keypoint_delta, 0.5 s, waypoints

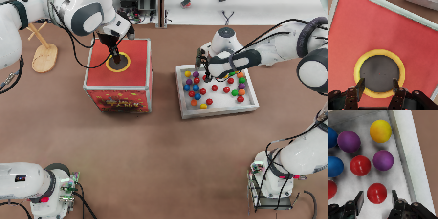R 269 976 615, -1 100 0, 16 0 99, 51. L -202 707 541, 0 100 0, 39 0 -92, 51. Camera 1027, 2 92 38, 100 -2 0

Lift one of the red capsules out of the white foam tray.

R497502501502501505502501496 L498503496503500497499499506
